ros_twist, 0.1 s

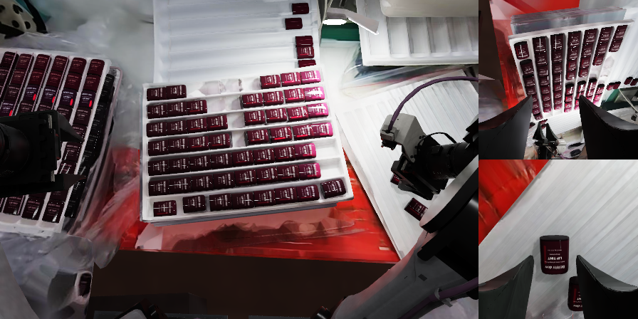R 305 -318 77, 26 43 -86, 88 -47 4, 44. L 236 231 314, 26 5 -96, 96 12 27, 49. Camera 42 -24 800, 37 5 -93, 3 -100 -4

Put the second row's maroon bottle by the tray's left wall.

right_twist: {linear: {x: 0.001, y: -0.001, z: 0.015}, angular: {x: -0.01, y: -0.03, z: 0.01}}
right_gripper: {position: 0.044}
left_twist: {linear: {x: 0.000, y: 0.000, z: 0.000}, angular: {x: 0.00, y: 0.00, z: 0.00}}
left_gripper: {position: 0.049}
